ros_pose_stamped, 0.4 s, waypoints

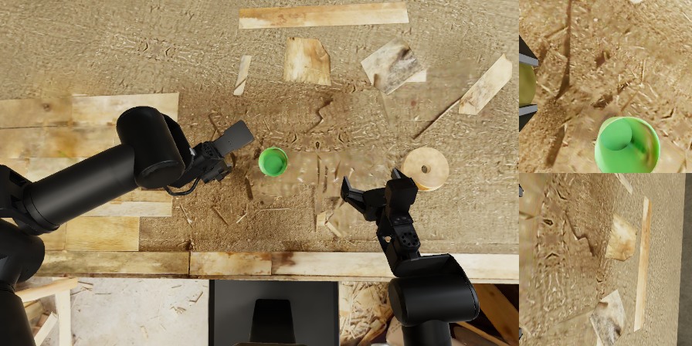R 350 -230 147, 78 12 -61, 16 -99 0, 107. L 382 127 115, 15 -13 -98, -84 -54 -6, 38. Camera 289 -8 875, 8 5 -100, 0 -100 -5
right_pose: {position: {x: 0.3504, y: -0.2299, z: 0.1467}, orientation: {x: -0.895, y: -0.071, z: -0.439, w: 0.033}}
right_gripper: {position: 0.1066}
left_pose: {position: {x: 0.3823, y: 0.1270, z: 0.1146}, orientation: {x: 0.872, y: -0.478, z: 0.098, w: 0.019}}
left_gripper: {position: 0.0377}

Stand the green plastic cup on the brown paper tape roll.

right_pose: {position: {x: 0.3472, y: -0.1947, z: 0.1292}, orientation: {x: -0.873, y: -0.116, z: -0.468, w: 0.072}}
left_pose: {position: {x: 0.3791, y: 0.0921, z: 0.1576}, orientation: {x: 0.847, y: -0.420, z: 0.309, w: 0.103}}
left_gripper: {position: 0.0246}
